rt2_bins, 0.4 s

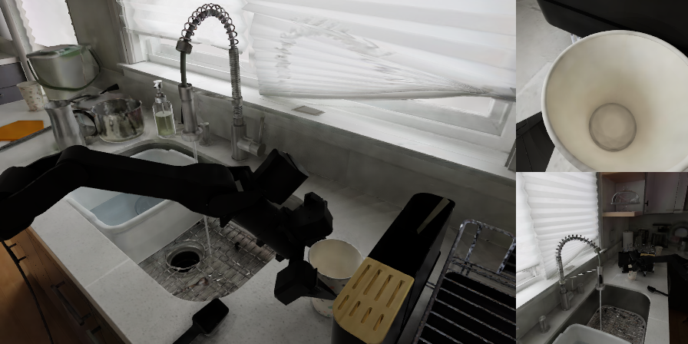R 501 -409 76, 38 -65 -66, -86 -51 0, 86. Camera 134 -587 513, 63 57 -52, 66 -75 -2

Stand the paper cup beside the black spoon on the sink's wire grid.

0 129 125 125 129 128 128 3
